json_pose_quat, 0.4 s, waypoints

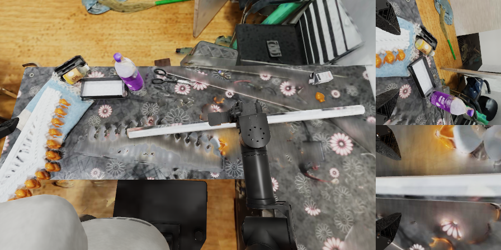R 444 -382 22, 16 -16 -97, 98 15 14, 92. L 382 437 254, 75 -34 -57, -40 -92 1, 92. Camera 194 -162 854, 26 1 -96, 4 -100 0
{"right": {"position": [0.444, -0.382, 0.022], "rotation": [0.113, 0.651, 0.750, -0.006], "gripper": 0.092}, "left": {"position": [0.382, 0.437, 0.254], "rotation": [0.099, 0.866, -0.180, 0.456], "gripper": 0.092}}

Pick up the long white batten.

{"right": {"position": [0.443, -0.381, 0.019], "rotation": [0.111, 0.652, 0.750, -0.006], "gripper": 0.089}}
